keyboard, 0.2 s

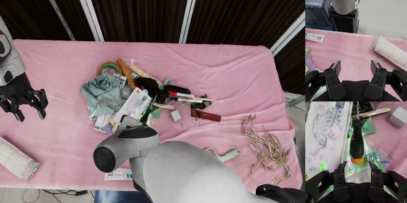R -50 812 180, 20 88 42, 90 -1 -43, 41. L -390 625 188, 7 82 -56, -99 0 -12, 59. Camera 859, 1 93 36, 100 -1 0

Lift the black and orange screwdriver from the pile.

R> d2 f8 w5
